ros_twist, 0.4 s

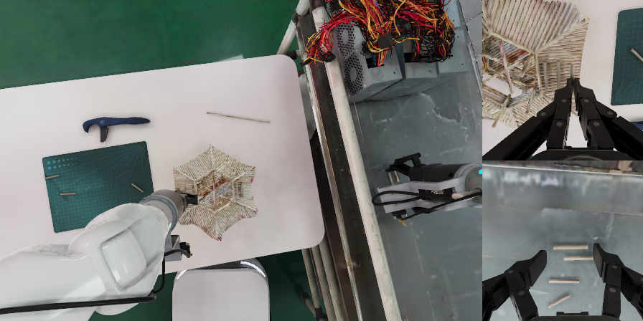R 451 -410 208, 2 -6 -100, 95 30 0, 53. L 423 108 143, 11 1 -99, -5 100 0, 3. Camera 452 1 865, 7 -7 -100, -1 -100 7

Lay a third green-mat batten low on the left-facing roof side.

right_twist: {linear: {x: 0.001, y: -0.001, z: -0.013}, angular: {x: -0.02, y: 0.00, z: 0.00}}
right_gripper: {position: 0.048}
left_twist: {linear: {x: -0.002, y: 0.001, z: -0.012}, angular: {x: 0.00, y: 0.00, z: 0.00}}
left_gripper: {position: 0.001}
